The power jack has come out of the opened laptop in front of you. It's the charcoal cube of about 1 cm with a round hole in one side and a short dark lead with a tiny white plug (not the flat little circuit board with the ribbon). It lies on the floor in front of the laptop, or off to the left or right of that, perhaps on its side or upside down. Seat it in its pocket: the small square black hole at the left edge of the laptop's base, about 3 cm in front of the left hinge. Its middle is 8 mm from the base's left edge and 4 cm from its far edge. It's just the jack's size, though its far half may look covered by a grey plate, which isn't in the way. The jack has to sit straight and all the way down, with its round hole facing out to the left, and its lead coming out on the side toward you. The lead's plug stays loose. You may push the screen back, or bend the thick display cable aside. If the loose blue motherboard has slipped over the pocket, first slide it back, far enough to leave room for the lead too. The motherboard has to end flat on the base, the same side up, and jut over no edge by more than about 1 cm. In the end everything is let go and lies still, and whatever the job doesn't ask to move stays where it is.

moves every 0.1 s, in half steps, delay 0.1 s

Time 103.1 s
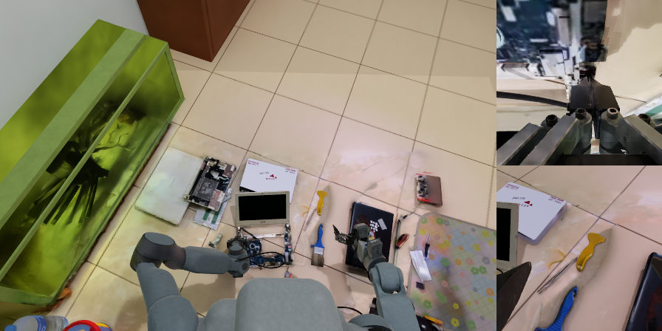C565 R596826340479558579597501524101e613760192 L485881337498585553400500496002e422755293

L502508496
L500500500
L500500500500500500505
L500500498500500500505
L500500498500500500505
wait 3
L499468490500500500540
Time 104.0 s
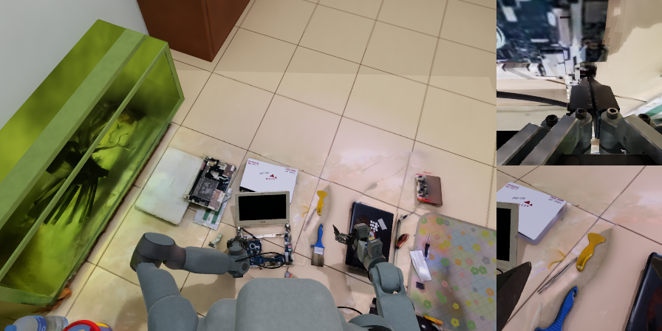C565 R596826340479558579597501524101e613760192 L485881337498584554400500496002e421754293

L501436480500500500540
L510424465500500498540
L515428453500502498528
L512458465498502498517
L509486487498502498508e489500493
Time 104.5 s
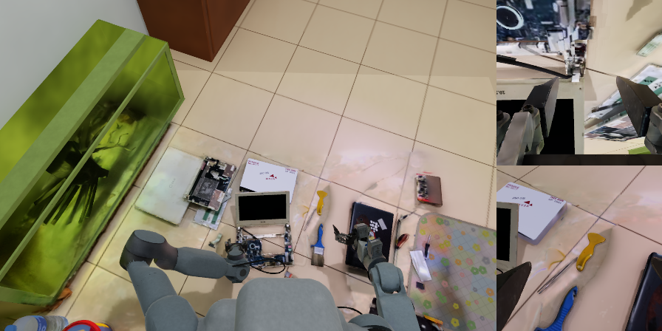C565 R596826340479558579597501524101e613760192 L485866329498585553400499496057e416749293

Le495504492
hold
hold
hold
hold
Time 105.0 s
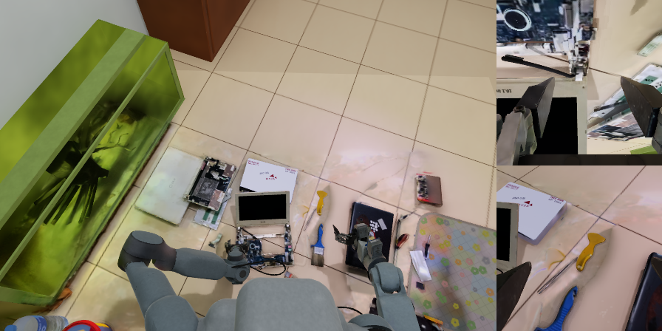C565 R596826340479558579597501524101e613760192 L485866329498585553400499497059e415749293

hold
hold
hold
hold
hold
